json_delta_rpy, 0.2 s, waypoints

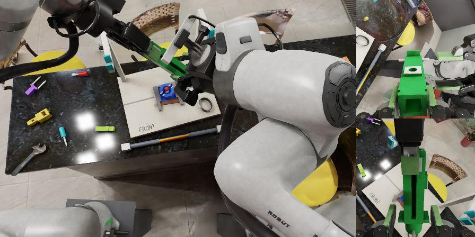R 358 11 435, 49 51 -70, 85 -45 27, 45. L 389 82 438, -17 -73 -66, -50 -51 70, 33. Camera 75 5 917, 32 2 -95, 4 -100 -1

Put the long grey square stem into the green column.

{"right": {"position": {"x": -3.1, "y": -26.4, "z": -1.2}, "rotation": {"roll": -0.2, "pitch": 2.9, "yaw": -1.8}, "grip": 0.52}, "left": {"position": {"x": 6.5, "y": 7.8, "z": -0.9}, "rotation": {"roll": 1.7, "pitch": -2.1, "yaw": -4.1}, "grip": 0.00}}
